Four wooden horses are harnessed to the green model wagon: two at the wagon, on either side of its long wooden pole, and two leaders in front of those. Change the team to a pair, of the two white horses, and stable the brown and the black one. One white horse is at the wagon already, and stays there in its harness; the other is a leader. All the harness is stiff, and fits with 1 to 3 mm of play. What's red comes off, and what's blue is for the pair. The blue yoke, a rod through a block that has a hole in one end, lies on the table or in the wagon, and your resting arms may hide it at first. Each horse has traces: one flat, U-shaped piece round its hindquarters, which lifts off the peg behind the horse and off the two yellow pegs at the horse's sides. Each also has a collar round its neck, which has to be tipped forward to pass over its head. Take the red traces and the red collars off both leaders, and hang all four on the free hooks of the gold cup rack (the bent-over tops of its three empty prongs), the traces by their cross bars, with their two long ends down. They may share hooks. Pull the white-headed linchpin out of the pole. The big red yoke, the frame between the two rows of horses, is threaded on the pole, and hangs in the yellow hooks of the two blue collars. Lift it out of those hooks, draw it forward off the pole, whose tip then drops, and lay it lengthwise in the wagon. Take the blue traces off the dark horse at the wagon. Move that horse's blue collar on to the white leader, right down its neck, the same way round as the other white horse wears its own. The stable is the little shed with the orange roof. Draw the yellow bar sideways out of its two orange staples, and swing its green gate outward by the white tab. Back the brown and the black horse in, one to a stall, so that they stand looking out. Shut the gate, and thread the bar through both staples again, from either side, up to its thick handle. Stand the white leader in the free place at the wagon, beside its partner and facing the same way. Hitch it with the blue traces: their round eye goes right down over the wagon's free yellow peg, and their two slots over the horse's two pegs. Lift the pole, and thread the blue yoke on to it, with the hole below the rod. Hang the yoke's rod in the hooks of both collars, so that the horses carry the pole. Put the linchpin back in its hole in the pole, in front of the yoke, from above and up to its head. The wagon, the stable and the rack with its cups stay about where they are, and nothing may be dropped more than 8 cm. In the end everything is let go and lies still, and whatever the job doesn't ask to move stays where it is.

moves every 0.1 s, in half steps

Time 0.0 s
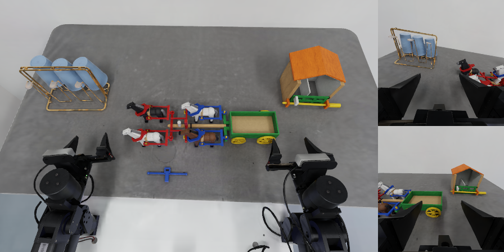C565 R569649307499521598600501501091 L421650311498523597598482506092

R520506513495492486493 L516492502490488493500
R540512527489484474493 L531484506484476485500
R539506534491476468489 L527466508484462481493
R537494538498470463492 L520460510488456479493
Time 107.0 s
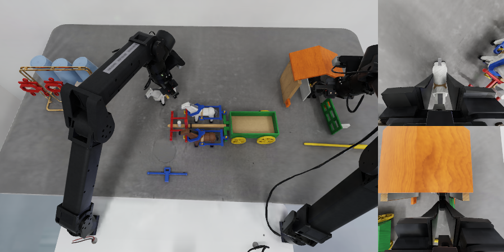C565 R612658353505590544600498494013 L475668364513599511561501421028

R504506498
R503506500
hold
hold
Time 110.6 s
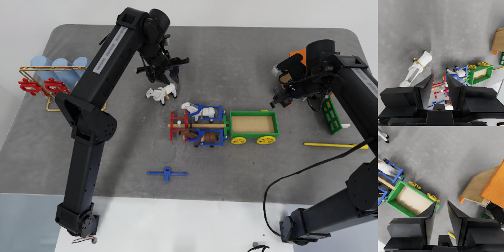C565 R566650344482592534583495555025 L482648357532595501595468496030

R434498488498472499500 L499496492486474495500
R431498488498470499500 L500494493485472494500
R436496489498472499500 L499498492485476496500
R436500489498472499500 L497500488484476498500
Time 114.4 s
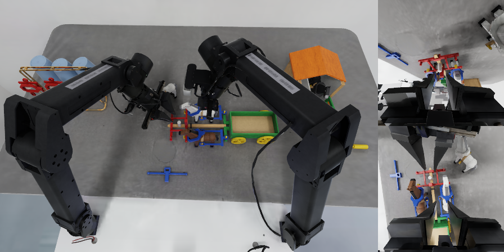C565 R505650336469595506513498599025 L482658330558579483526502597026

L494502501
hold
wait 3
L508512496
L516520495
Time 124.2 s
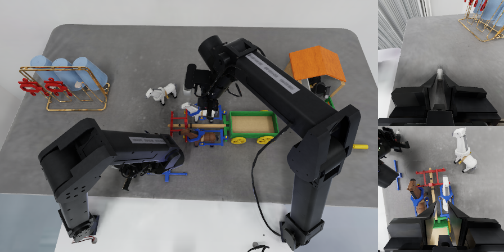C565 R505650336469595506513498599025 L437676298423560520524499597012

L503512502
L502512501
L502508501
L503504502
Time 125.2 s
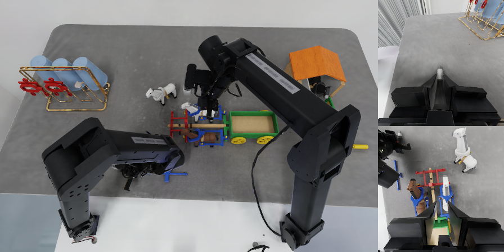C565 R505650336469595506512498599025 L437678298423561520524498597013

R464524471500486500500 L500502500498500499510
R450532463500484500500 L500500500500500500507
R449530464502484501500
R470518480502490501500 L520482490
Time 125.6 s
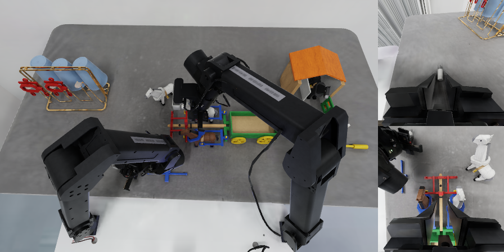C565 R497656329468595502502498600025 L438678299423561520524498597022

R490506497 L539468482
R499502504 L530472480
L500488470
L483498462
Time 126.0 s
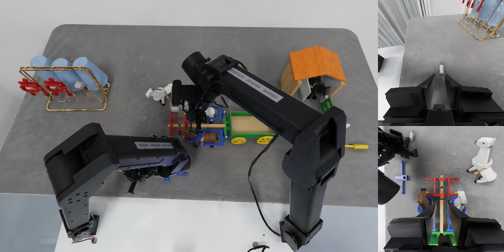C565 R496656328468595502501498600025 L441674295423561521525498597022

L483500460
L487500468
L489500474
L491500478
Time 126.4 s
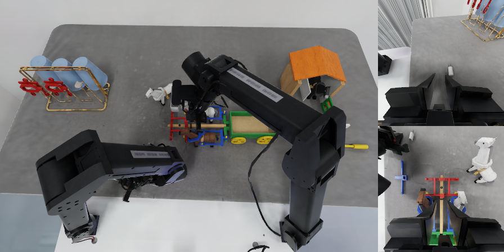C565 R496656329468595502501498600025 L439673290423560521525498597022

L493502480
L494502481
L493502482
L493502482
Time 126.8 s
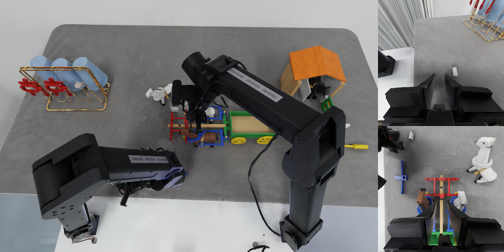C565 R496656329468595502501498600025 L437673287423560521525498597022

L495500486
L499500492
L499500494
L499502494
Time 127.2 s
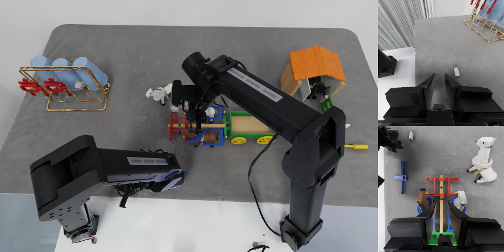C565 R496656329468595502501498600025 L437673286423561521525498597022

L499502494
hold
hold
hold
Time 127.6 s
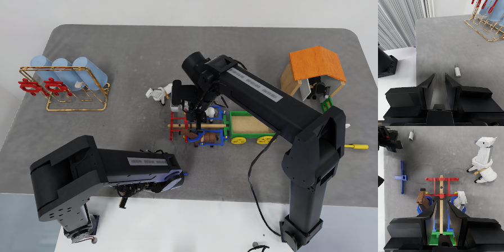C565 R496656329468595502501498600025 L437674286423561520524498597022

hold
R494514501
R489524502
R490528500
R491524498
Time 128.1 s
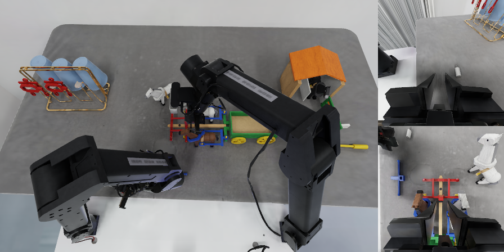C565 R495660329468595503501498600025 L437674286423561520524498597022

R491520498
R494518498
R494518498
R497514498
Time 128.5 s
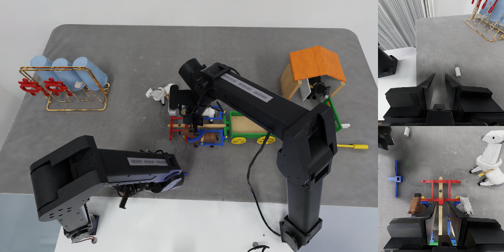C565 R494663329468595503501497600025 L437674286423561520524498597022

R498512499
R498512499
R498512499
R500510497
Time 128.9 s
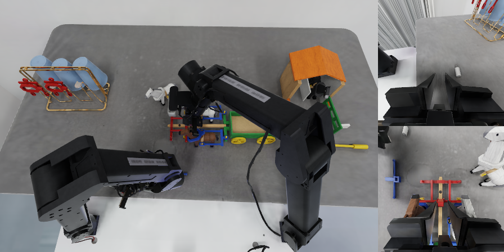C565 R493664329468595503501497600025 L437674286423561520524498597022

R500506497
R500504497
R500502497498502499475
R500502497498502499475
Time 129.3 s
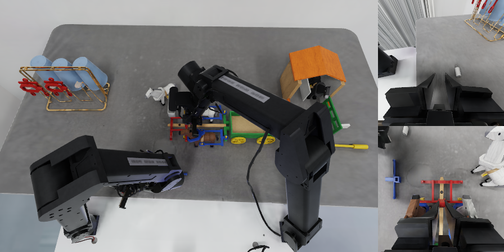C565 R493665329468595502501498600012 L437674286423561520524498597022

R501502498498502499488
R500502500500500500490
R500502500500500500490
R500502500500500500490
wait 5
R501494498499500504490
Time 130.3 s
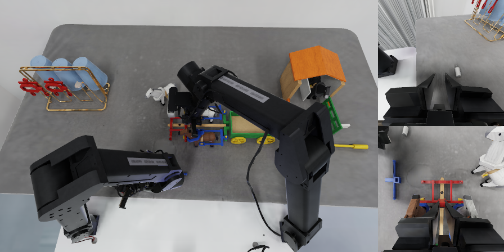C565 R493665329467594502501498600011 L437674286423561520524498597022

R503488500500500510490
R503480500499500514490
R500476500501500516490
R486480499502498511490
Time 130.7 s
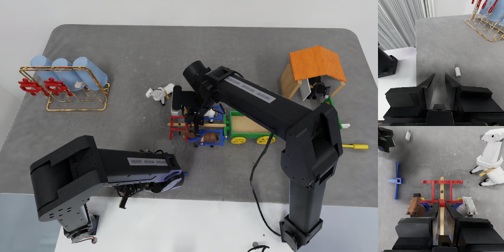C565 R493664329462592502502499600012 L437674286423561520524498597022

R474482501501498508490
R467488500500498503490
R463492500
R461498498500500497490
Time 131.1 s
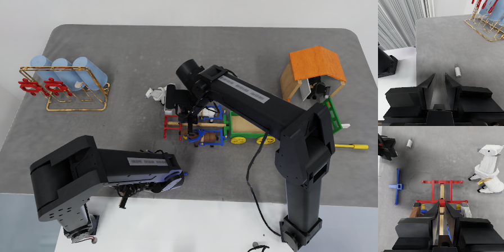C565 R488663329461592502501498600012 L437674286423561520524498597022

R463502500499500494490
R463506500500500493490
R463506500500500493490
R466504499
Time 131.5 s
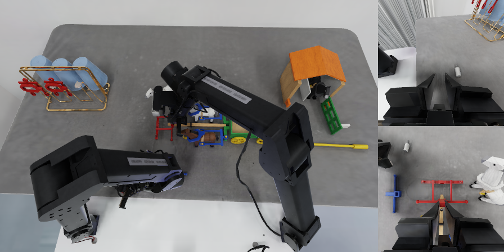C565 R480665329465594503500497600012 L437674286423561520524498597022

R471500498498502496490
R476498499
R487498498
R488498499
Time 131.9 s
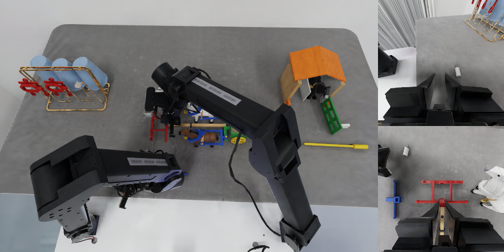C565 R476665329466594502501498600012 L437674286423561520524498597022

R487498500501500498490
R484498501
R484498498500500497490
R486498499
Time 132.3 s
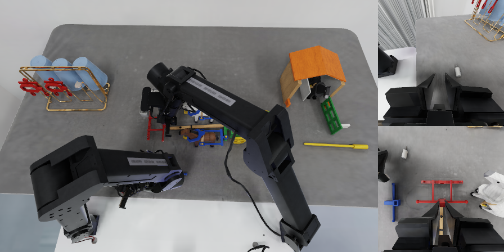C565 R473666330468595503501498600012 L437674286423561520524498597022

R491498498
R496498499
R497496500
R500496500
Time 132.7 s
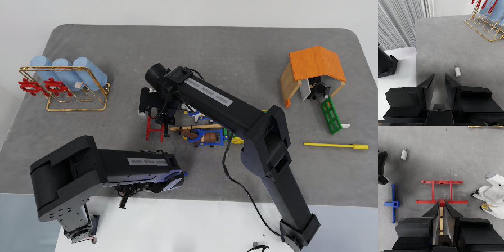C565 R472666329468595502501498600012 L437674286423561520524498597022

R500496500
R500496500
R500496500
R498496499
R498496499
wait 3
R500480500
R500462500
R515446506500514500490
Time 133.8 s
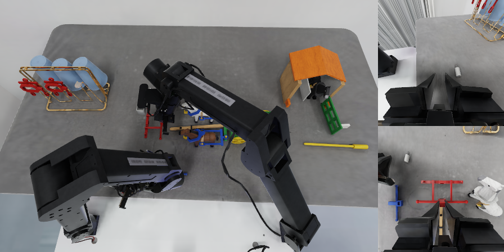C565 R472661330467595503502498600012 L437674286423561520524498597022

R532440511498526499490
R533448512498526499490
R542450517500532500490
R549452514500538500490
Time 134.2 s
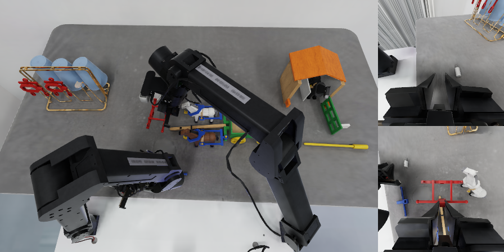C565 R478650332469595509520498598012 L437674286423561520524498597022

R537464510500528500490
R543470510500530500490
R555472506498538499490
R566466509500544500490
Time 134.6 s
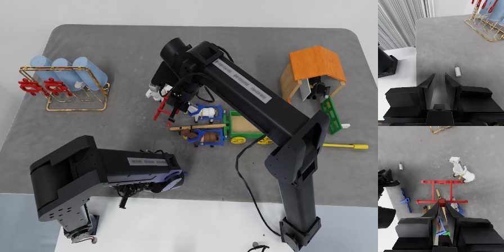C565 R488644333471595515541498591012 L437674286423561520524498597022

R567468511502546501490
R568478506502546501490
R569482505503546502490
R572486504504546501490
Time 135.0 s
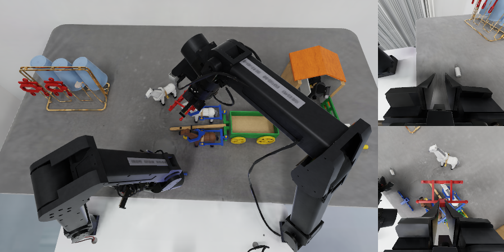C565 R501639332477595522565498576012 L437674286423561520524498597022

R572490504504546501490
R563496503502540501490 L518480513498496493500
R554498501503534502490 L538460526497494488500
R550500500504532501490 L544446531495492486500
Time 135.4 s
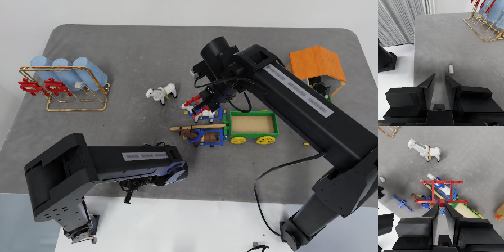C565 R513639331482594527581498559012 L442669289427566518521496598022

R533500502504522501490 L524462518495496494500
R535502504504522501490 L524464518493496492506
R543506500503524500490 L538458523494494488506
R554506498503528500490 L547450530495492484500
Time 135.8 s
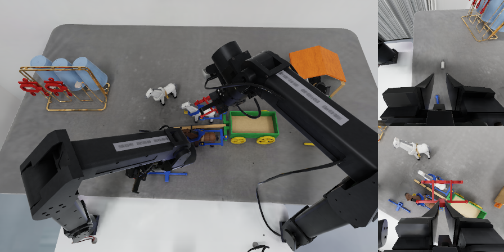C565 R520640330486594530589498546012 L450662294432572514517496599027

R537504500504520501490 L527466518494494491500
R540508497504522501490 L528470519495496486505
R549512494504526501490 L541464526496494479505
R559514495504530498490 L549460532498494476500
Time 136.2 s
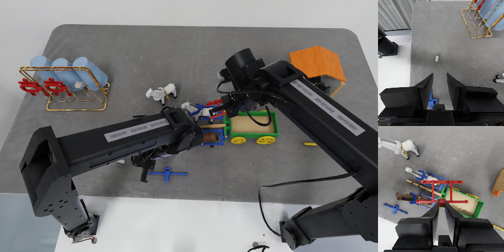C565 R529643328490594532595499533012 L457655299441580511512495599031

R562520494506532499490 L548464529498494476500
R566528489506534499490 L551468528498494473500
R563526490506532499490 L548472526498494473500
R558528489506530499490 L545478524498496476509
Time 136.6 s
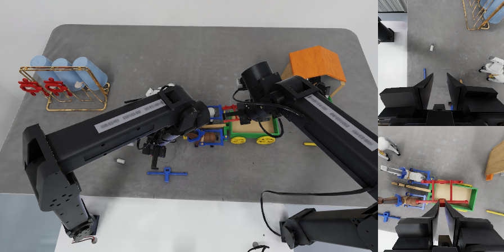C565 R540648324497594533599498513012 L467648304456589509506493600033

R560534487504528501490 L546482525498496476509
R564538485506528499490 L550482527498496473505
R545522494506520499490 L534490521499498482500
R519504504506510499490 L545494524497498480506
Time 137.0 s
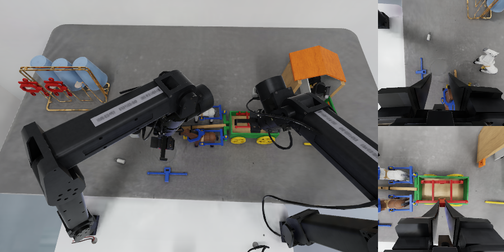C565 R549654320502594534600499499012 L475645308469595507502494600041

R506496509506504499490 L563494530495498474506
R504498505 L560494530493498472500
R505498504 L562506527492498471500
R505498504 L562518524490500473500
